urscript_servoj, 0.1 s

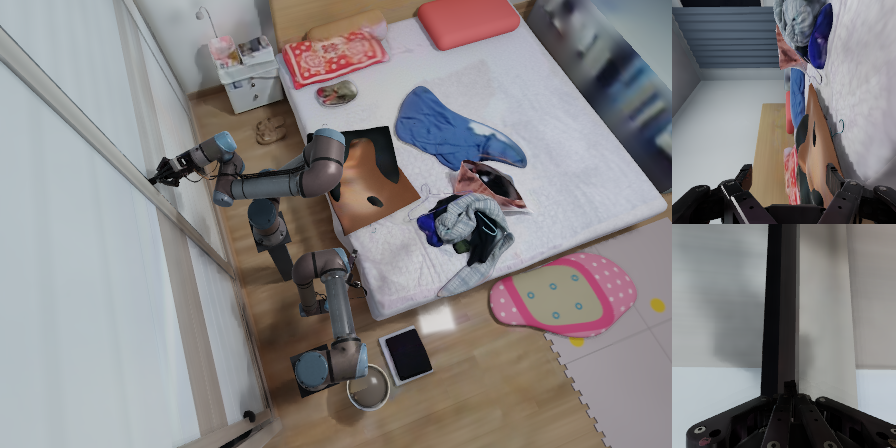R joints 246 -51 -146 4 120 -6, 322 -465 799, 98 11 -17, -11 99 0, 0. L joints 170 -193 -94 107 57 -88, -368 -146 161, -68 -73 0, 1 -1 -100, 83. Camera -74 370 1977, -13 -36 -93, -94 34 0
servoj([4.2864, -0.8832, -2.5447, 0.0761, 2.0996, -0.0991]) # right
rq_move(255) # right
servoj([2.9633, -3.3650, -1.6402, 1.8610, 0.9943, -1.5390]) # left
rq_move(13) # left

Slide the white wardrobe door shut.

servoj([4.2926, -0.8780, -2.5487, 0.0713, 2.0951, -0.0984]) # right
rq_move(14) # left
